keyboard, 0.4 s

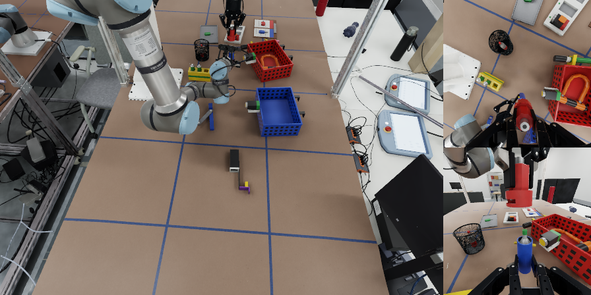R 60 901 1218, 23 46 86, 97 -1 -25, 29. L 59 759 1261, -3 99 -15, 93 8 37, 31. Camera 1014, 1 82 58, 100 -1 0

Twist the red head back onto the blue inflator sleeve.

R> x29 L> f11 s1 x31
